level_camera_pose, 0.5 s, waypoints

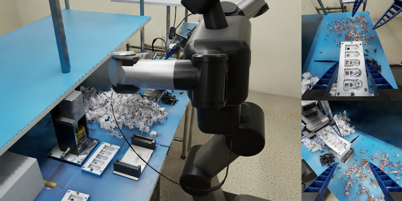R 107 616 1362, -72 65 -24, -30 1 95, 101. L 6 654 1228, 26 68 69, 94 0 -35, 79. Camera 755, 0 54 84, 100 0 0
R527654590428565476470501595101 L502664557526568569594500465079

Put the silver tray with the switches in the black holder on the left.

R527654590427565476470501595102 L502658558526567570594500465038
